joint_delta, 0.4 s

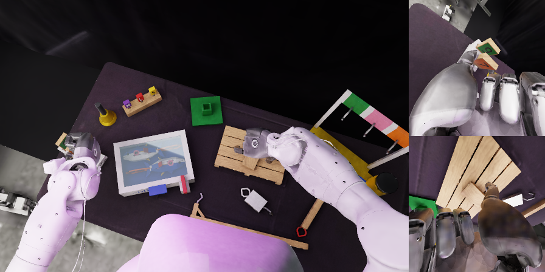R joints 103 -22 -39 71 -130 -15 26, 508 -50 74, 33 -8 -94, -19 -98 2, 90, tips -66 -43 197, -65 -150 197, -27 -77 97, -7 -80 91, 11 -88 81. L joints -20 -40 106 118 139 26 30, 340 503 121, 16 85 -50, 98 -19 -1, 42, tips -52 70 195, -51 122 196, -27 77 97, -6 80 92, 12 87 83. Camera 179 28 1032, 32 10 -94, 28 -96 0

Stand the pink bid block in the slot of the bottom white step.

R493502498492491491496476t504492502i504508502 L500500500500500500500458
